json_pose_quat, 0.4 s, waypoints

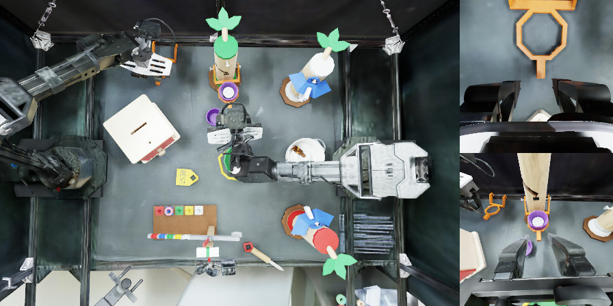R 173 -28 102, 85 9 -51, 10 -100 -1, 41. L 287 216 55, 5 1 -100, -20 -98 -1, 36. Camera 2 -3 852, 6 -3 -100, 0 -100 3
{"right": {"position": [0.173, -0.028, 0.102], "rotation": [0.029, -0.869, -0.039, -0.493], "gripper": 0.041}, "left": {"position": [0.287, 0.216, 0.055], "rotation": [0.005, -0.995, 0.102, -0.022], "gripper": 0.036}}

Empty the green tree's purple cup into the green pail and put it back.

{"right": {"position": [0.194, -0.026, 0.097], "rotation": [0.027, -0.817, -0.046, -0.573], "gripper": 0.071}, "left": {"rotation": [0.004, -0.995, 0.101, -0.022]}}
